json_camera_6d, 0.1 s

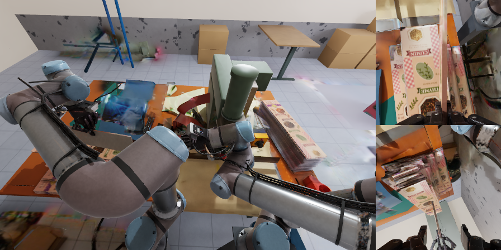R -70 89 648, -91 22 36, -24 43 -87, 51. L -449 35 734, 3 76 64, -26 63 -73, 8. Camera 920, 2 -68 -73
{"right": {"position": [-0.070, 0.089, 0.648], "rotation": [0.342, 0.876, 0.340, -0.241, 0.432, -0.869], "gripper": 0.051}, "left": {"position": [-0.449, 0.035, 0.734], "rotation": [0.966, 0.148, -0.213, -0.258, 0.628, -0.734], "gripper": 0.008}}

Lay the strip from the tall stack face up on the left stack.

{"right": {"position": [-0.070, 0.089, 0.649], "rotation": [0.342, 0.876, 0.340, -0.241, 0.432, -0.869], "gripper": 0.051}, "left": {"position": [-0.459, 0.052, 0.746], "rotation": [0.972, 0.157, -0.173, -0.225, 0.823, -0.521], "gripper": 0.000}}
